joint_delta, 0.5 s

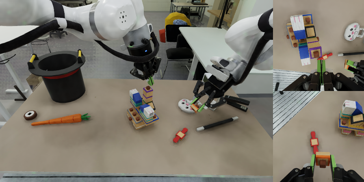R joints -17 -10 18 -139 42 104 -143, 384 -250 128, -27 62 -74, 84 53 14, 31. L joints -39 4 -3 -108 -15 123 -60, 433 -57 216, 0 -31 -95, 48 -83 27, 0. Camera -64 7 562, 78 -1 -62, -1 -100 1

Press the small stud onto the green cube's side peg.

R511682510636558457534469 L500500500500501499498500
